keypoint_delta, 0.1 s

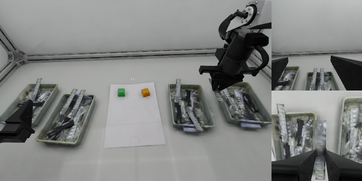R 283 348 330, 1 100 0, 100 -1 -10, 19. L -310 251 198, 3 0 100, 100 -1 -3, 88. Camera 456, -2 73 68, 100 3 0

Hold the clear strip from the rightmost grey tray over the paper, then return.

R540509502512500499487500501 L500500500500500500500500500
